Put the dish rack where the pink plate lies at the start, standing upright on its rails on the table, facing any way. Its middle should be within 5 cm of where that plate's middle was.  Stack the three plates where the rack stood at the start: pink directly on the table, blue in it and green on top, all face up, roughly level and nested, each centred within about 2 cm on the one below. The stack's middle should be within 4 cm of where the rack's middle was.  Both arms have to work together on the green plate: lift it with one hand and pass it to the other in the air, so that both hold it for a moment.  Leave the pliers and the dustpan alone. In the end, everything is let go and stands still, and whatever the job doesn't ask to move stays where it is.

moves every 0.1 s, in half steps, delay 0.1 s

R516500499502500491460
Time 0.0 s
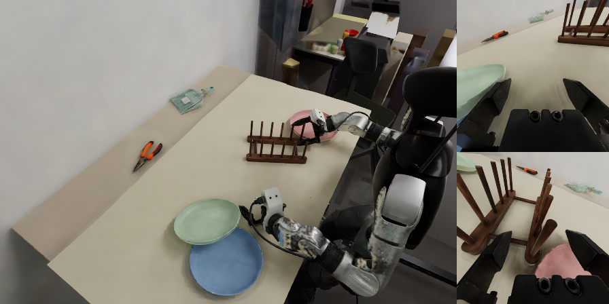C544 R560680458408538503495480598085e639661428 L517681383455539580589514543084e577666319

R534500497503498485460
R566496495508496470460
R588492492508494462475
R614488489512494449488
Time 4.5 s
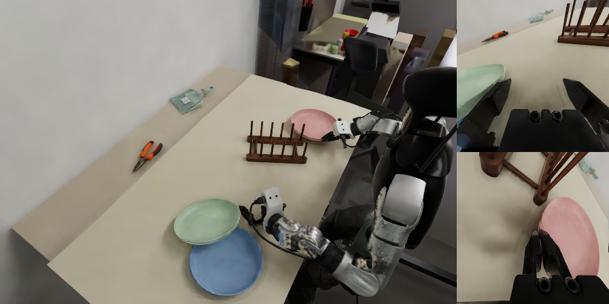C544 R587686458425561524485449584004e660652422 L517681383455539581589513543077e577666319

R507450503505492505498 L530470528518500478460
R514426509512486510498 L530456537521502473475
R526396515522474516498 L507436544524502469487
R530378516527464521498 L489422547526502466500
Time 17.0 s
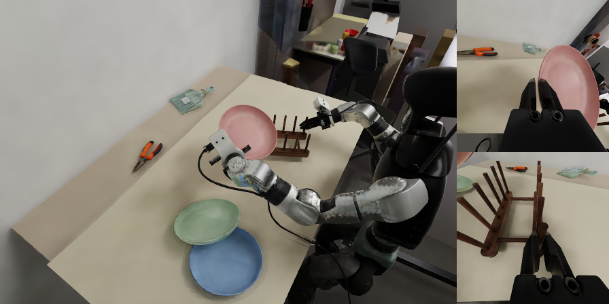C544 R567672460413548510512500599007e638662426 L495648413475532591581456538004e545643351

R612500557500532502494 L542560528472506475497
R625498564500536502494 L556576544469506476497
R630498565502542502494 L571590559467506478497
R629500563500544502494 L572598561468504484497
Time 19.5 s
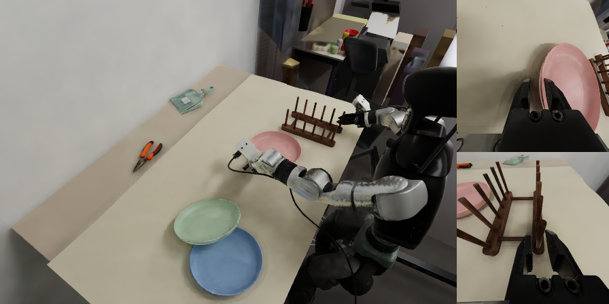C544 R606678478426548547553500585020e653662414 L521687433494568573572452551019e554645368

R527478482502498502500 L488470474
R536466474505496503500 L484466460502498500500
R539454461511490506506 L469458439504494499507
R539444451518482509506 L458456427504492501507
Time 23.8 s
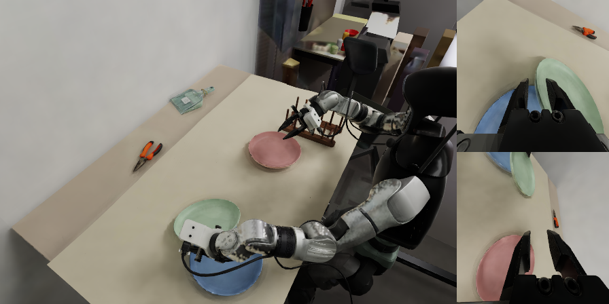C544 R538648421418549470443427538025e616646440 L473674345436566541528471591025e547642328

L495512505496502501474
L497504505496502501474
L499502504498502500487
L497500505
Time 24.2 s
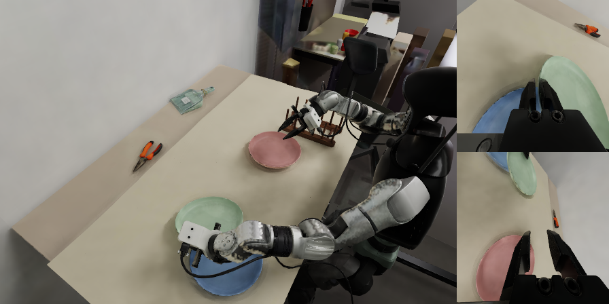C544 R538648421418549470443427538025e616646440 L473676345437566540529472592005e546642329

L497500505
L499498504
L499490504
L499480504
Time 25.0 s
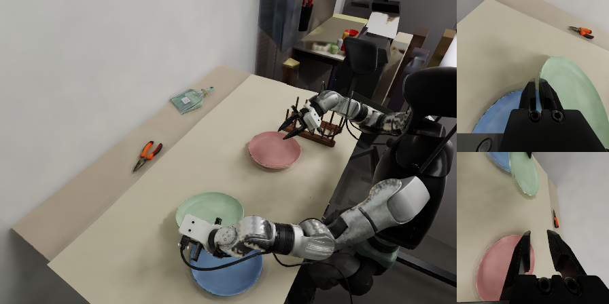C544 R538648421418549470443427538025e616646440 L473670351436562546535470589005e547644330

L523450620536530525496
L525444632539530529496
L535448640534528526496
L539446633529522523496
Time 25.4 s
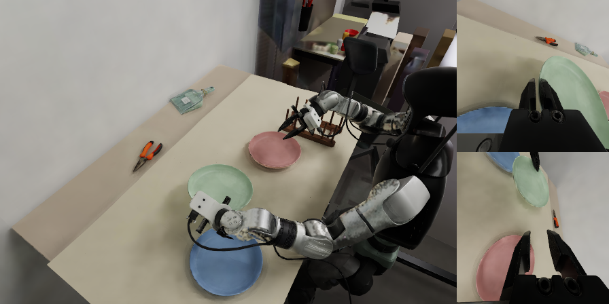C544 R538648421418549470443427538025e616646440 L478665371439545566553461575005e549650334

L541442628524518519496
L545446632522518516496
L545440632520516516496
L545440632520516516496
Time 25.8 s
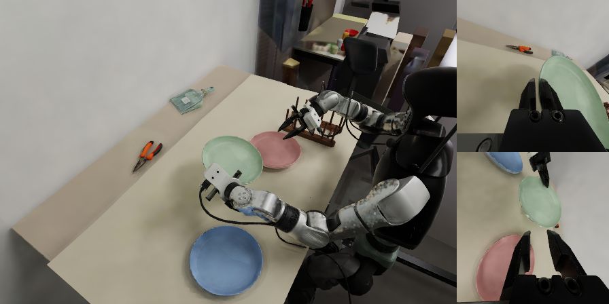C544 R538648421418549470443427538025e616646440 L486657397444528578566457562005e552655345

L546448623517514515496
L536454607515512515496
L527466580511508512496
L521476563508508509496
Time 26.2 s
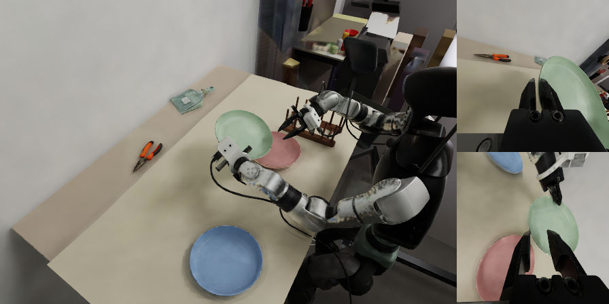C544 R538648421418549470443427538025e616646440 L493650416449516585573456552005e554655354

L511484534503504505496
L508490519
L504490511
L506490511
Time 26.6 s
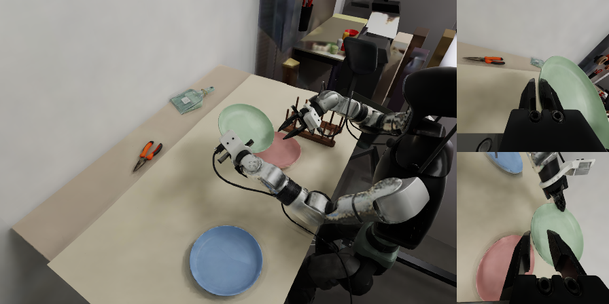C544 R538648421418549470443427538025e616646440 L494649420450515585574457551005e554654357

L506490509
L506490509
L504490507
L503492505
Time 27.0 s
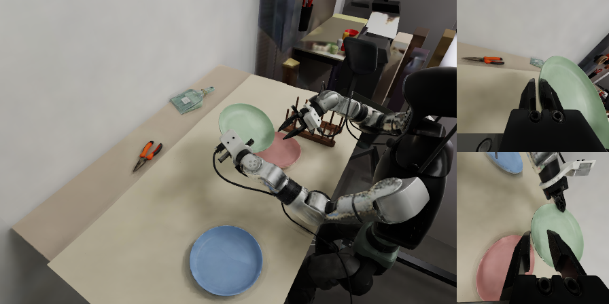C544 R538648421418549470443427538025e616646440 L494648420450514585575457551005e554654357

L503494504
hold
hold
hold
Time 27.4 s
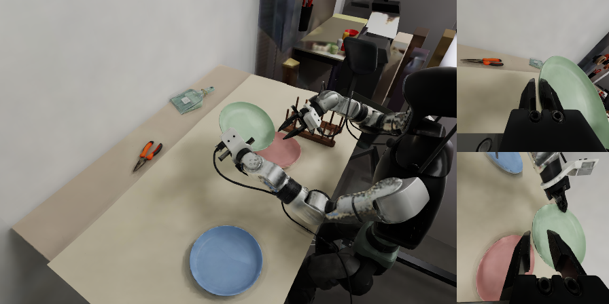C544 R538648421418549470443427538025e616647440 L494648421450514586575457550005e554654357

hold
R496508499502500502500
R492514500505500505500
R482526502510502508500
R478538501512502508500
R471542500514502507500
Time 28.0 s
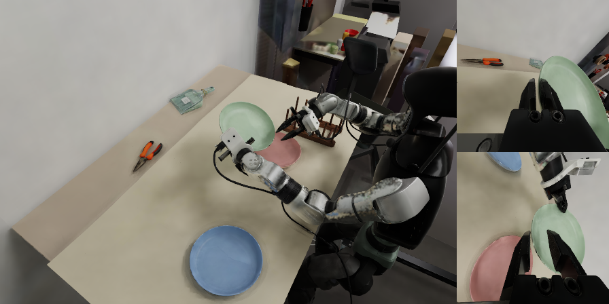C544 R536650421416547472446423535025e615648439 L494648421450514586575457551005e554654357

R469544500512500508500
R470540502509500504500
R474534503
R480522502
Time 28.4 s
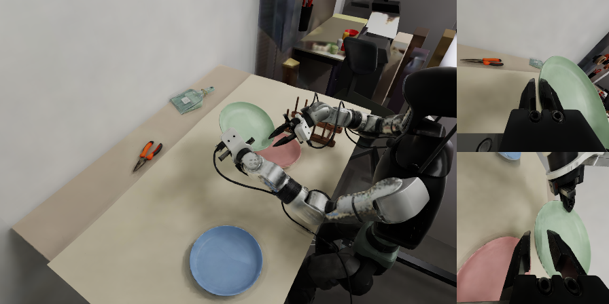C544 R531657421415546475448420531025e614650438 L494648421450514586575457551005e554654357

R486512501
R491506498502500502475
R496504499500500502474
R500500498500500502488
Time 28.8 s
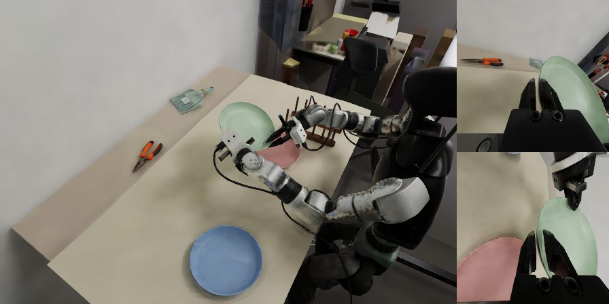C544 R529659422415546475448420530008e613650437 L494647421450514586575457550005e554654357

R498496498 L500504500
R498496498
R498496498
R498496498
R498496498
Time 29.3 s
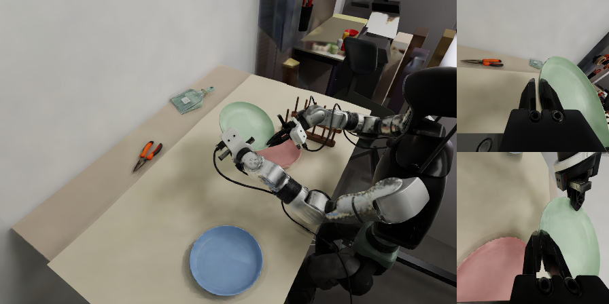C544 R529659422415546475448420530004e613650437 L494647421450513586575458550005e554654357

R498496498
R498496498
R498496500
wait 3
L500504500500500500522
L500502500500500500522
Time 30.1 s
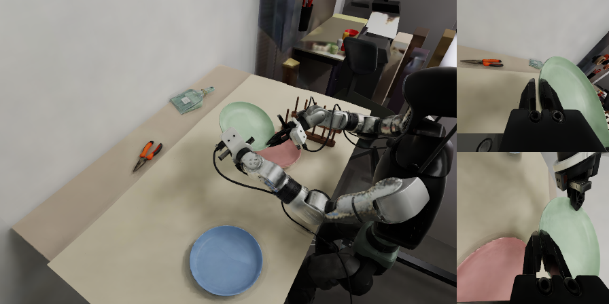C544 R529659422414545476449419531004e613650437 L494647421450513586575457550010e554654357

L500502498500500500516
R505506497
R504506499
R502504500
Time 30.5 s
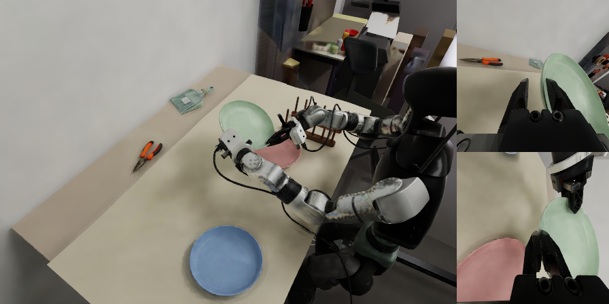C544 R529658422414544476450419531004e613650437 L495648421451514586575457550025e554654357

hold
L502494489
L505490483
L515488462496500503500
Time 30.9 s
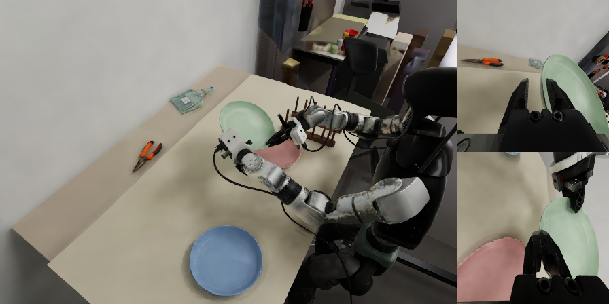C544 R529659422414545476449419531004e613650437 L495647420450513586575457550025e554655356

L520486447493500506500
R507498515500502498497 L531494422486500513500
R516496527498502498497 L538502408482502520500
R528490556493506497497 L547520392471504528500
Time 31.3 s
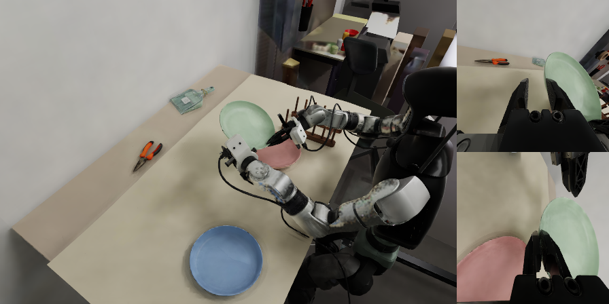C544 R530658424414546477449420530004e614649438 L499648406448517584577467554025e557659346

R538488576487510497498 L550528386464504534500
R551484598482514493497 L554540387458506533500
R557480609478518492497 L554546387453506530500
R554476605478520492498 L550546384447504529500
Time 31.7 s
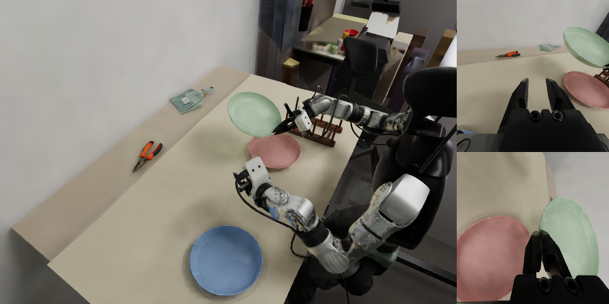C544 R538656440415548480448424540004e621646441 L509657385448530580583495555025e565662326

R551478598478520490498 L543548381441500529500
R539484572480518492497 L543552381438498525500
R530488555482516491498 L540556377436498525500
R516492529489510496498 L532546385442498526500
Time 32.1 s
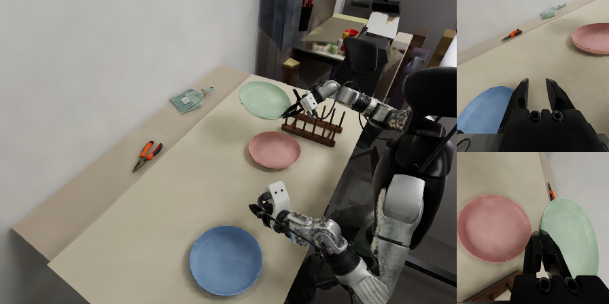C544 R545653454415551484449432553004e625643444 L519669364446552566584525548025e577657308

R509498514493506497498 L524538397448498525500
R503496505 L513522422460498523500
R503498504 L506516438467498519500
R503498504 L498506460480498512500
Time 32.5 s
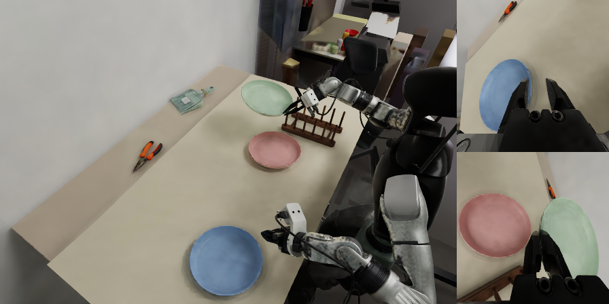C544 R546653455416552485449434556004e625642444 L525676351442562553581544539025e588650300

R503498504 L492500471489496508500
L490496480493496506500
L492500479495494503500
L491502477495494503500
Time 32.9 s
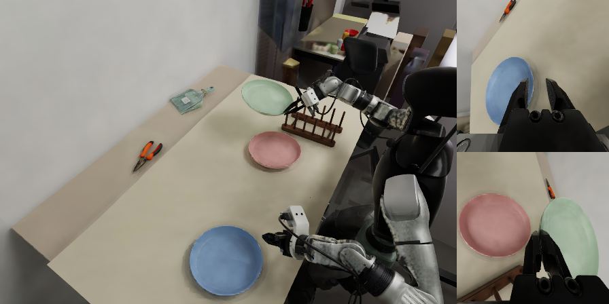C544 R546653455415551485450434556004e625642444 L525676351440561552580547537025e589649299

L492502479495494503500
L492502483495494503500
L496502489
L498502492
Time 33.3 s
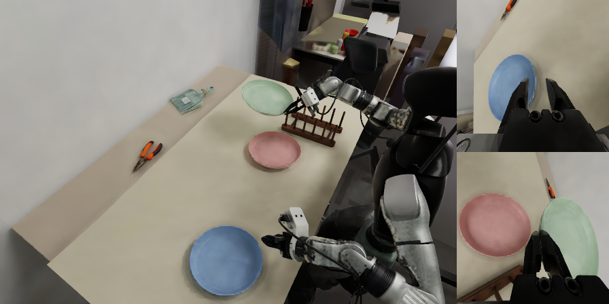C544 R546653456416551485450434556004e625642444 L524676348438561549579549538025e590649299

hold
hold
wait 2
L494506501
L490514502
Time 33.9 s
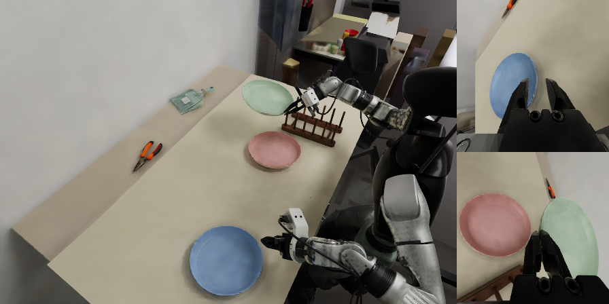C544 R546653456416551485450434556004e625642444 L523676348438561548578550538025e589649299

L482530502
L476538505
L475540505
L476538505
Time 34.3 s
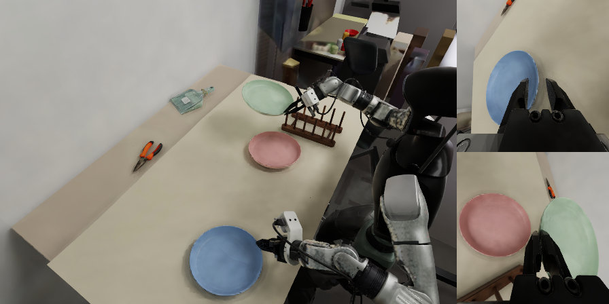C544 R546653456416551485450434556004e625642444 L519681348437561548578549538025e587651300

L482530504
L487522505
L493512504498502498474
L496504503498502500474
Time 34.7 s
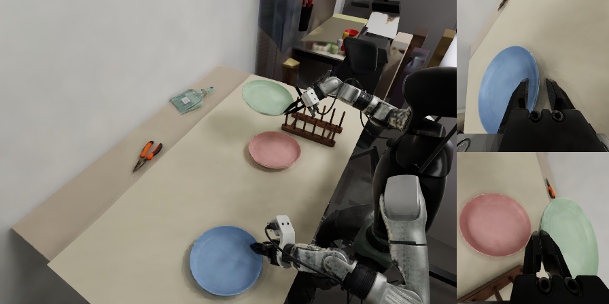C544 R546653456416551485450434556004e625642444 L517685349438562548578549538013e585652302

L500500502500502500487
hold
hold
hold
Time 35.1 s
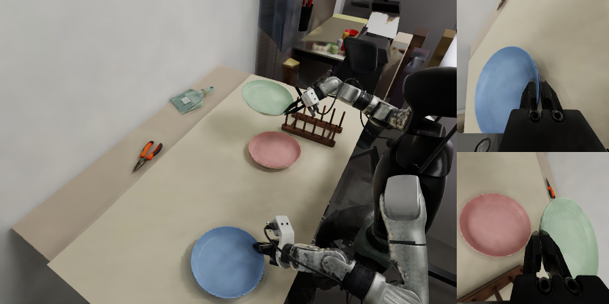C544 R546653456416551485450434556004e625642444 L517685349438562548578550537003e585652302

L501490504
L501482504
L508470521500510500497
L516458538502518502497
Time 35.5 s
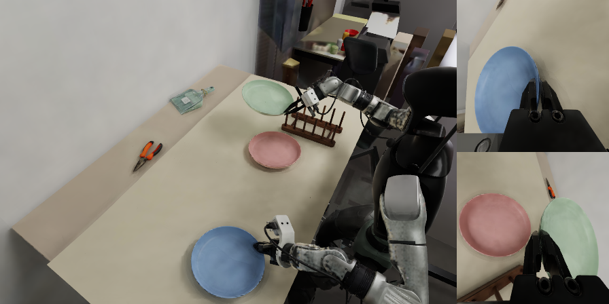C544 R546653456416551485450434556004e625642444 L517684349439563548579549536003e584652302

L531458569504534501497
L541458592506546501497
L557468617506558501497
L568478631506564499497
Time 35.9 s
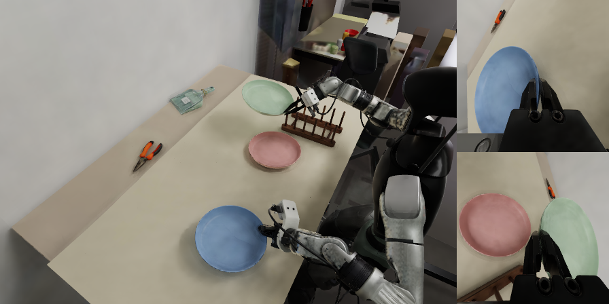C544 R546653456416551485450434556004e625642444 L522678361449561561584550520003e579650302

L573484636504560497497
L576490633501554496497
L578498629497544495497
L577504625493538493497
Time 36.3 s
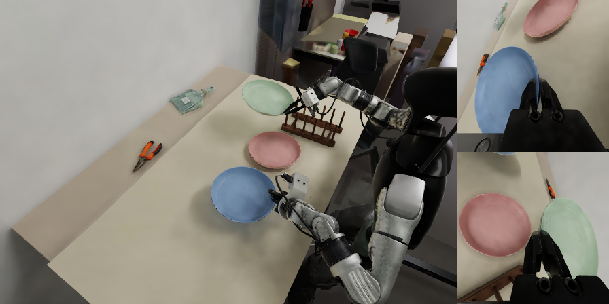C544 R546653456416551485450434556004e625642444 L533673386474558577586550491003e566652310

L576506623491534496497
L576512621489532494497
L570508620489530496497
L568504621491528498497
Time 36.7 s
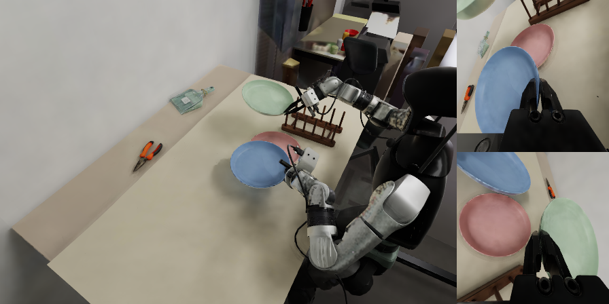C544 R546653456416551485450434556004e625642444 L547671410494560580583547471003e555655329

L557508607490524500497
L551502600494524501497
L529504574495516503497
L522498557498512502497
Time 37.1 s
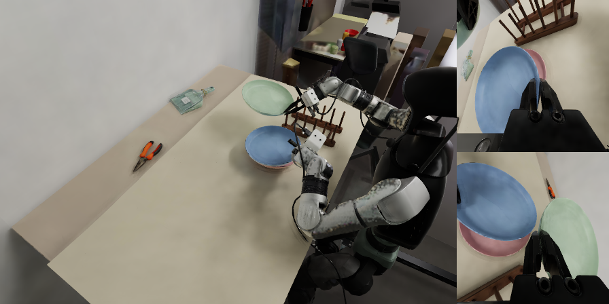C544 R546653456416551485450434556004e625642444 L559672430509564576578543455003e552654350

L511494533501508504497
L500490518
L502486510503504505497
L500484508505502505497
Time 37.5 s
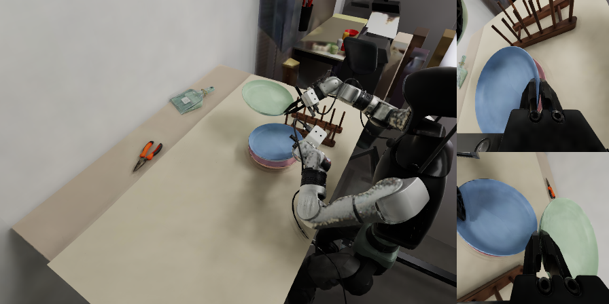C544 R546653456416551485450434556004e625642444 L560673433511565575577542452003e552653354

L500482508505502505497
L500482510505502505497
L500486508
L499492504
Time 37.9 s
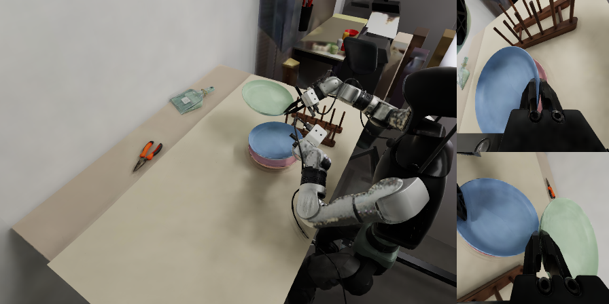C544 R546653456416551485450434556004e625642444 L560672433510565576576544452003e552653355

L500496502
hold
hold
hold
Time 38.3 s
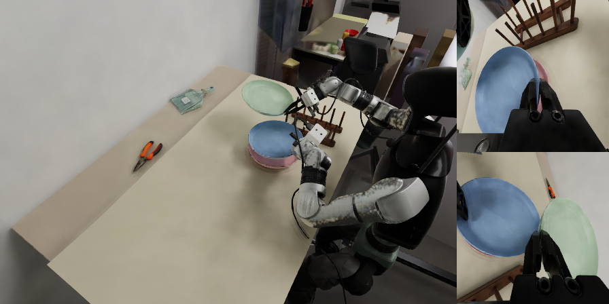C544 R546653456416551485450434556004e625642444 L560672434510564576576545453003e552652355

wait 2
L500506500498502498497
L498514498496504499497
L500526498493506497497
L501534496493508497497
L501538496493508497497
